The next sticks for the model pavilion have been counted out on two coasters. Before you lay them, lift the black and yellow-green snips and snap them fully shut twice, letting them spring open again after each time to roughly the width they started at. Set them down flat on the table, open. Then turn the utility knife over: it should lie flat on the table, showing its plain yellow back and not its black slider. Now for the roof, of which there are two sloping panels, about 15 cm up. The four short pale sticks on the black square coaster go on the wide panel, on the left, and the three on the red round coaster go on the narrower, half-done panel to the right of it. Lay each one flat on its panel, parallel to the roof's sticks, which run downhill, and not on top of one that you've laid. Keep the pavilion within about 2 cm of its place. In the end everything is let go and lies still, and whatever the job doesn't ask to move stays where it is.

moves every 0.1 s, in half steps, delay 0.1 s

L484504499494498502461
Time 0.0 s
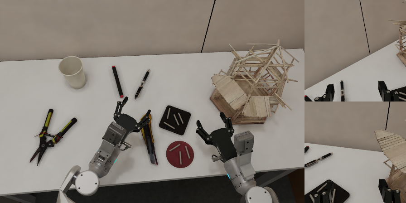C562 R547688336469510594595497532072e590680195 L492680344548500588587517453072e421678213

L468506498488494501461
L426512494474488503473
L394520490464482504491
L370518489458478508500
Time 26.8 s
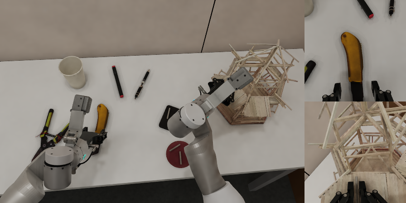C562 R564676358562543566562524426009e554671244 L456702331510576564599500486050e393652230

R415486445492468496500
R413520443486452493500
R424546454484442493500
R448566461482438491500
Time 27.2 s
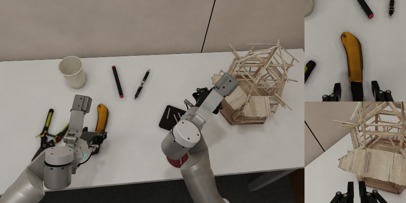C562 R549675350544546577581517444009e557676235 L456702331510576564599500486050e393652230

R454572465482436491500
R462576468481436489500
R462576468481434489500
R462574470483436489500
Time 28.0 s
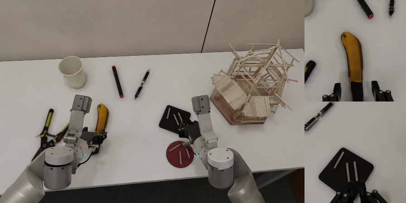C562 R530703338479565573596502527009e592675226 L456702331510576564599500486050e393652230

R494524494494482494500
R498510496498492498500
R502506498
hold
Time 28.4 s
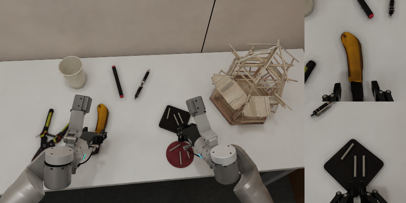C562 R528707337472568568593500538009e596671229 L456702331510576564599500486050e393652230

hold
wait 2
R493510514500498500506
R487516527500498500506
R477526547
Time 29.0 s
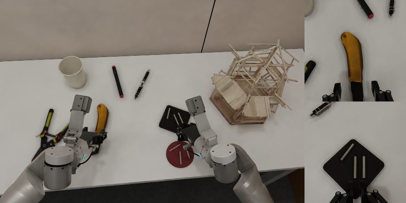C562 R528709339472568568592500538012e596671231 L456702331510576564599500486050e393652230

R471532559
R480530541
R489522521
R496514506500500498486
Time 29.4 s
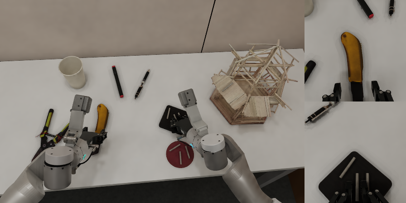C562 R524714347472568568592500538014e591670237 L456702331510576564599500486050e393652230

R496504502500500500486
R498502500500500500493
hold
hold
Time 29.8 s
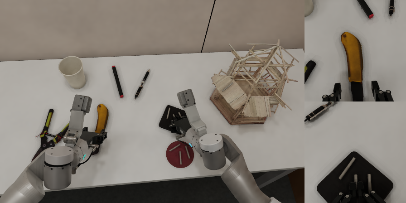C562 R523715348472568568592500538003e590670237 L456702331510576564599500486050e393652230

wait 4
R502478500500502500498
R502454500
R518430503508526506498
R538422504516548509498
R540430492515556513498
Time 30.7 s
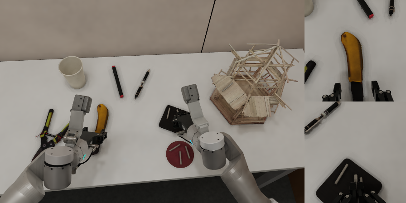C562 R527706349481565573597499526003e587672236 L456702331510576564599500486050e393652230

R542432494517558515498
R544432494517560515498
R546434494517560513498
R546432496517560513498
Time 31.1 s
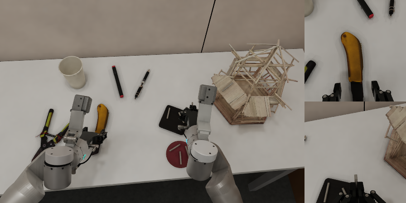C562 R537692348510555583598507483003e573679229 L456702331510576564599500486050e393652230

R546434496517560513498
R546434498517560513498
R548434501517560513498
R563452521513552511498
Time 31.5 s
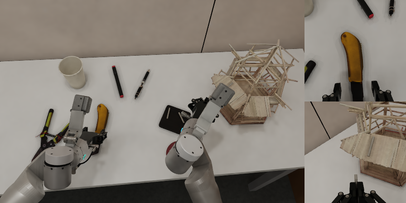C562 R548678347543546578581519444003e558678232 L456702331510576564599500486050e393652230

R576472540512544509498
R574492540508532504498
R556502535504520504498
R533502520502510502498
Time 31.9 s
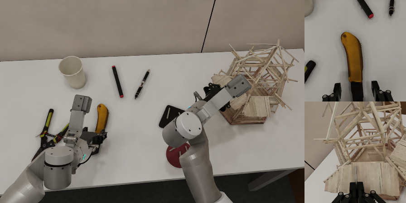C562 R561674353560543567562528426003e551673240 L456702331510576564599500486050e393652230

R514498507
hold
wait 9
R508508504
R515518511
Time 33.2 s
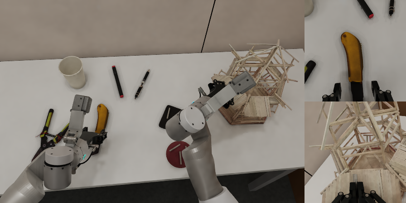C562 R564674355562543566559529425003e551672242 L456702331510576564599500486050e393652230

R516522509
R510518507
R502512502
R500508500e510502501
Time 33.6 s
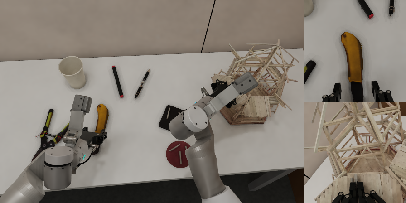C562 R566677357562543565559529425003e553672242 L456702331510576564599500486050e393652230

R498502500500498500514e512502501
R498496500500498498506
R496496500
hold
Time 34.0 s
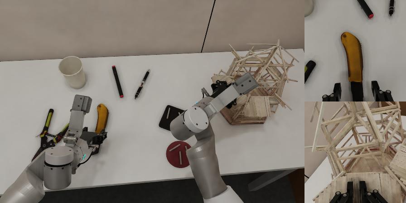C562 R566677357562543566560528425009e554672242 L456702331510576564599500486050e393652230

hold
hold
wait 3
R490488495
R483476489500498500500
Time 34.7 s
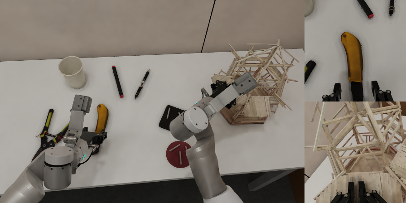C562 R566677356562543566560528425007e554672242 L456702331510576564599500486050e393652230

R444476467496482498500
R413488445492468496500
R413524447486452495507
R430548460482442493507
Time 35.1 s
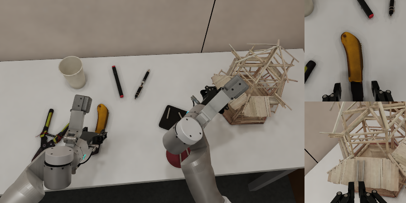C562 R554673350551545573572523435008e555675236 L456702331510576564599500486050e393652230

R456566470483438489506
R461572476483434487500
R469576476481434487500
R469574478481434487500
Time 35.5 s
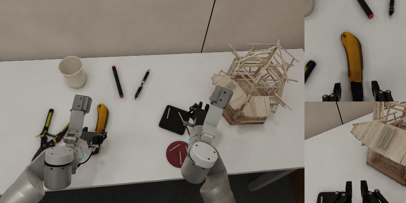C562 R542686345517553583596511473014e570680226 L456702331510576564599500486050e393652230

R471572480483436487500
R473572481483436487500
R479562485485446487500
R487552489487456489500
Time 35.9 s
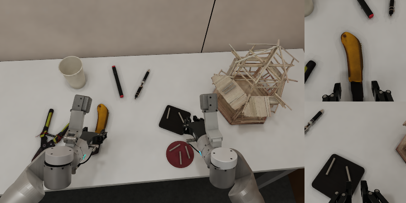C562 R534701340483563576598503519014e590676225 L456702331510576564599500486050e393652230

R488534493490470493500
R498522498494482494500
R498510500498492496500
R502504502
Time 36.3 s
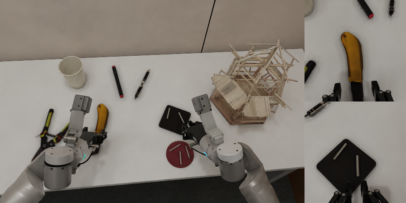C562 R532707339472568568593501538014e598670229 L456702331510576564599500486050e393652230

hold
hold
R495508516500498500500
R490516532500496500500
R483526551500494500500
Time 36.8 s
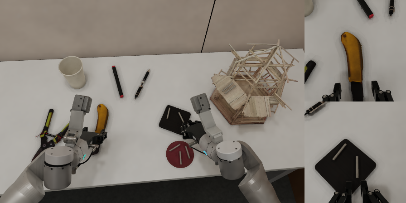C562 R531709341471568567592500539014e598669231 L456702331510576564599500486050e393652230

R481532563500494500500
R488530545
R495524522
R496514506500498500486
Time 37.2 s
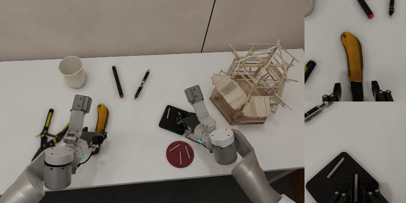C562 R529714350469568566591500542014e594668238 L456702331510576564599500486050e393652230

R498506502500498500486
R500502500500500500493
hold
hold
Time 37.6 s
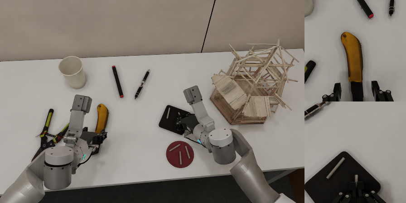C562 R528715350469568566591500542003e593668238 L456702331510576564599500486050e393652230

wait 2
R502476500502502502498
R502454500502504502498
R518434499508526504498
R532428496514546507498
R531432486515556511498
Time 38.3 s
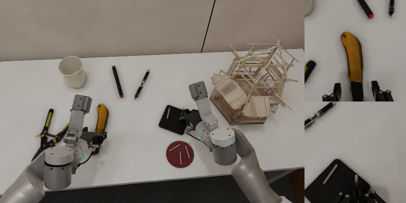C562 R532706351478565573596499529003e591670236 L456702331510576564599500486050e393652230

R535434484515560511498
R535434484515560513498
R535432488517560513498
R537432488517560513498
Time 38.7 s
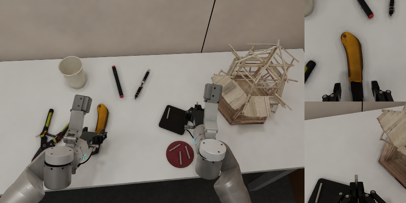C562 R541692348509555583599505486003e576679228 L456702331510576564599500486050e393652230

R537434488517558511498
R539434490517558511498
R538436492515560511498
R553454515514552509498
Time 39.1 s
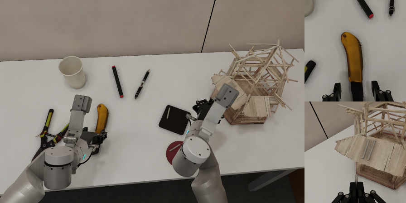C562 R551678345542546578583516446003e561679230 L456702331510576564599500486050e393652230

R568472538512544507498
R570492540508532504498
R552502535506520504498
R529502520502508502498
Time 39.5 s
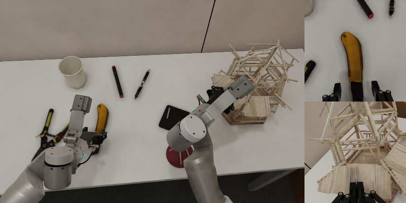C562 R563673351560543567564524427003e553674238 L456702331510576564599500486050e393652230

R512498509
hold
hold
hold
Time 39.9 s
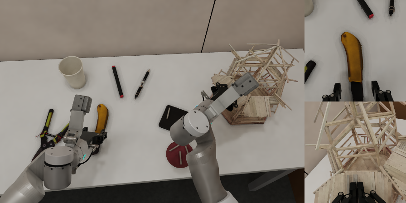C562 R565674353561543566563525426003e553673240 L456702331510576564599500486050e393652230

hold
R508508504
R516518509
R516522509
R510520505
R504512502
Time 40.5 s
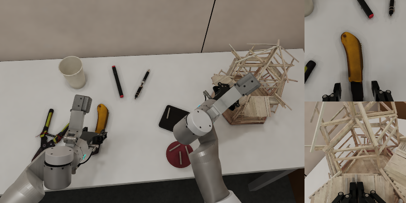C562 R567676355561543567563525426003e554674240 L456702331510576564599500486050e393652230

R502506500
R500502498500502498514
R500500498500502498507
hold
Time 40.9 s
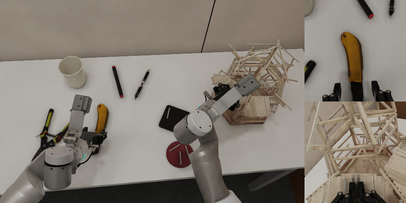C562 R568677355562543566562525426008e554674240 L456702331510576564599500486050e393652230

hold
hold
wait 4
R492488496
R486476491500498500500
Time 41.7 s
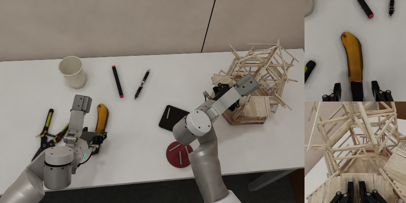C562 R568677354562543566562524425009e554674239 L456702331510576564599500486050e393652230

R451474471494484500500
R423482448488472499500
R416514431484460499506 L518500503500500500463
R428540424480450497506 L536500508500500500463
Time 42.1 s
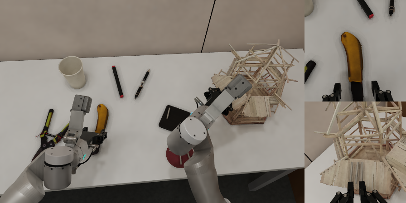C562 R557673347553546571572519434010e554676234 L456702331509576564599500486045e394652231

R450566417476444495500 L583498517500502500474
R460576416474442495500 L615496522500502500492
R466582416474440493500 L643500526504504496500
R466580416474440493500 L645504528506504498500
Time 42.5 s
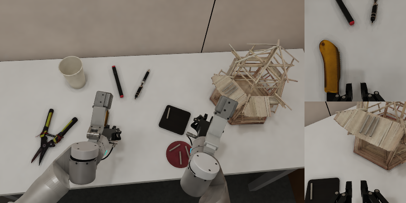C562 R545686332523558578594507466014e564683218 L472702334509576564599500486014e405659238

R470578416474442493500e591498439 L647514526508506498500
R470574420474442495500 L647516528512508497500
R478562433478452495500 L631522523512508497500
R485552445482462493500 L615520518512508499500e587516517
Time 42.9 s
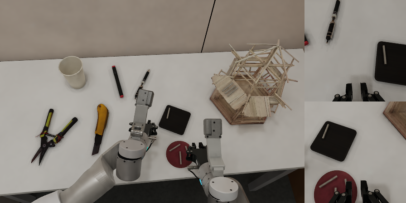C562 R537701316494571570600501507014e582682207 L501705340513571569598500482014e424664247

R488534463488474495500e577470512 L579514512508506498500e562510509
R493522476494484498500e569470520 L554514505504502498500
R502506494500492498500 L520508505
R498502496 L512500501
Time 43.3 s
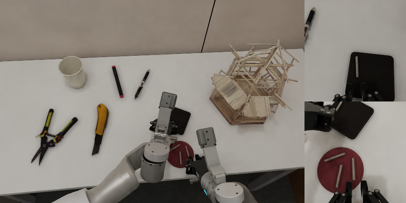C562 R535708310485576563597500523014e595678208 L515708343515567573598500479014e436666250

hold
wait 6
R495510512 L503506516
R491518526 L506514532500502500500
R490532544 L507524552
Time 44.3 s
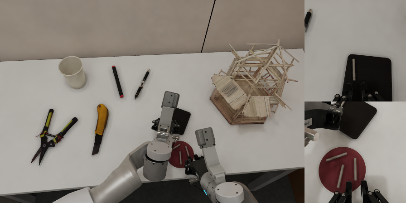C562 R534709311483576563597501525014e596677210 L516709345516567573598500479014e438665251

R485540553e501490558 L508530567
R490536538e508486546 L505528548
R499524520 L501522524498500500500
R500514506498498498486 L500516506498502500485
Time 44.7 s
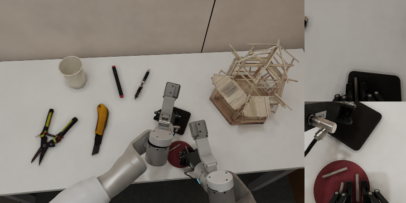C562 R532716318483576563597501525014e596676217 L518714355516567573598500478014e443662255

R504506502498500498486 L498506502500500500485
R504502500500500498493 L500502500500500500493
hold
hold
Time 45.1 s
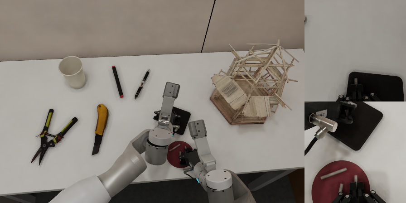C562 R532717319484577562597500525003e596675218 L518715355517567573597500478003e444662255

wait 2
R502478500
R506454500
R540430508508504502498
R575420514512508505498
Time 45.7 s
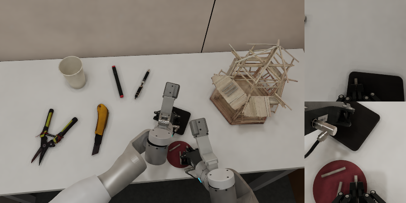C562 R534711318484577562597500525003e598674218 L518715355517567572597500478003e444662255

R604422512514510503498e581452478 L506472498502502500497
R608422512514510501498e589440477 L510444497502504498497
R612424512514510499498 L545412488508524492497
R608422512516510501498 L575398480515542491497
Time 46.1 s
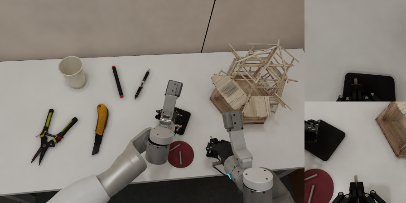C562 R553696321487570570598500519003e611666213 L521708354521566572596499473003e442660256

R610424510516510503498 L594392473519550491497
R610424510514510501498 L596392473519552489497
R601432519512510501498 L594394471519552489497
R591438529512508501498 L592396473519550491497
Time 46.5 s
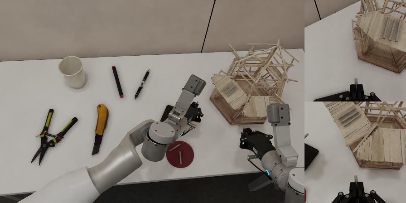C562 R573681323490563577599501512003e623655206 L541688347551555566580496440003e438654261

R559464561510508501498 L596418495516544493497
R529486592508506500498 L601438521514536493497
R502496582506502502498 L582474538510522497497
R497496562 L564494545506512498497
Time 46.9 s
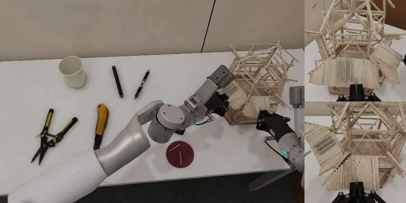C562 R583675336493557582600500508003e624652210 L561673347573545552559499419003e443644268

R494500532 L530506530
R497498512 L507500514
L496500506
hold
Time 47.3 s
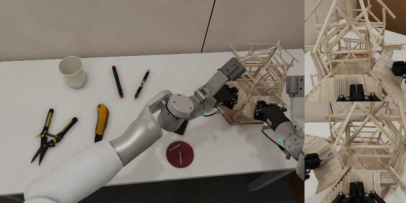C562 R583675342493557582600501508003e622654216 L567673351575544550556500417003e452640270

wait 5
R502510508 L504506502
R501520516 L510514505
R499522516 L514520505
R497518510 L516524505500502500497
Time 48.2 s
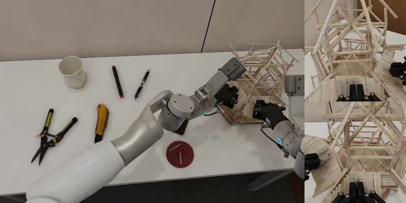C562 R583677344493557582600501508003e621655217 L568674352575544550556500417003e453640269

R500510504 L510520503
R500504502 L504518502
R500500500500502500514 L502510500
R500498500500502500506 L502506498
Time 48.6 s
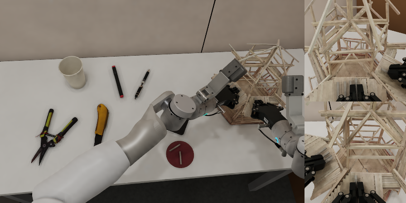C562 R583679344493557582600501508004e620655217 L569677353575544550555500417003e456640269

R498496500 L502502496500500500514
R498496500 L502500496500500500506
Le498492504
Le498492504
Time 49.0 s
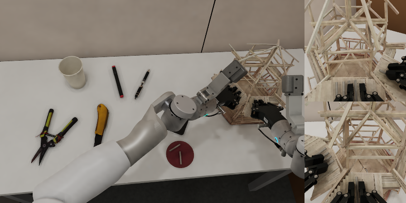C562 R583679344494557582600501507007e620656217 L570677353575544549555500416009e456640269

hold
hold
hold
hold
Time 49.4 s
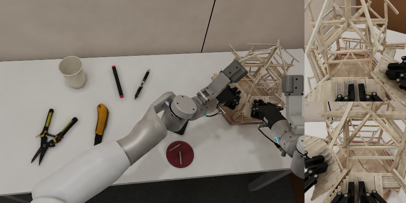C562 R583678344494557582600501507007e620656217 L570677353575544550555501416008e456640269

hold
hold
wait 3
R500488492 L494488496
R503478484 L486476491
